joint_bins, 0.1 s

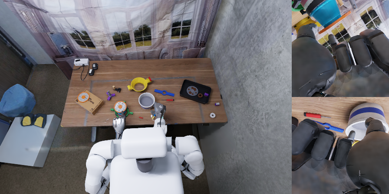R joints -80 -21 -43 -140 -101 -57 39, 376 -80 133, 24 16 -96, -85 50 -13, 32, tips -51 -146 231, -49 -187 232, -17 -148 130, 6 -146 128, 25 -145 122. L joints 96 18 23 -104 85 32 54, 355 174 92, 80 18 -58, 53 26 81, 31, tips -79 145 219, -80 186 219, -37 148 124, -17 150 123, 3 155 118. Camera -130 -5 1335, 46 -2 -89, -5 -100 -1

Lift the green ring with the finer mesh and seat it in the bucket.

129 128 127 129 140 131 119 93 128 128 128 128 128 128 128 128 128 128 128 128 128 128 128 133 132 127 117 130 128 118 104 128 128 128 128 128 128 128 128 128 128 128 128 128 128 128
